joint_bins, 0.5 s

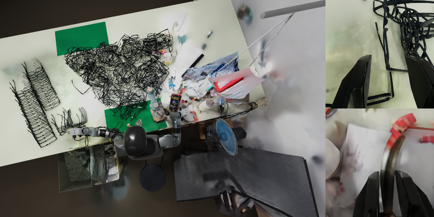R joints -6 -15 -19 -23 70 27 -87, 179 -348 35, 12 -69 -71, -99 -17 0, 16. L joints -46 29 75 12 10 47 17, 182 544 87, 13 86 -49, 99 -12 5, 35. Camera 77 -130 1133, 16 -3 -99, -18 -98 0

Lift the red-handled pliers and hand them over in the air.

127 136 122 127 122 136 131 0 128 128 128 128 128 128 128 110
